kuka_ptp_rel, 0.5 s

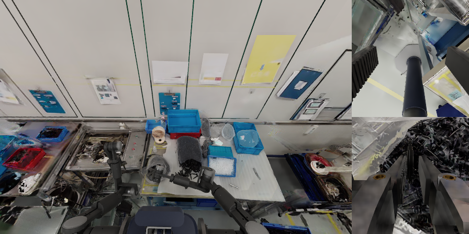R joints -34 112 15 -61 20 74 37, 506 167 66, 55 25 -80, 61 -77 19, 15. L joints -129 -106 88 -104 22 145 -31, 448 411 161, -6 -2 -100, 64 -77 -3, 74. Camera -49 -49 1315, 70 1 -71, 2 -100 1

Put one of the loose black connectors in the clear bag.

R: PTP_REL {A1 1.32, A2 -0.98, A3 0.16, A4 -6.62, A5 1.04, A6 5.74, A7 1.84}
R: GRIP(16.4)
